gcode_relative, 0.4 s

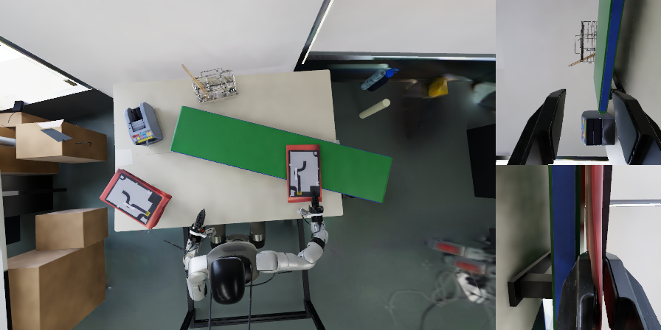R 233 -406 99, 100 3 -3, 3 1 100, 7. L 194 137 138, 95 -32 -1, -1 0 -100, 39. Camera 338 -84 1199, 6 -1 -100, -8 -100 0

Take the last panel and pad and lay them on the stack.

T1 G91 G1 X13.0 Y103.3 Z8.4 A0.1 B-0.4 C9.0 S0.0
T2 G91 G1 X0.0 Y0.0 Z0.0 A0.0 B0.0 C0.0 S39.5
